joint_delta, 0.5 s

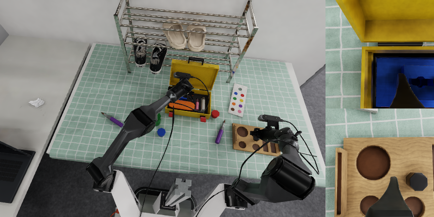R joints -32 85 -41 25 32 -49, 279 -420 74, 42 -3 -91, -5 -100 1, 50. L joints -39 143 -132 22 63 -43, 492 -10 56, 45 6 -89, -6 -99 -9, 36. Camera -117 40 910, 50 3 -87, 11 -99 3

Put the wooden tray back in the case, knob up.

R460519514554492419499 L500500500500500500464
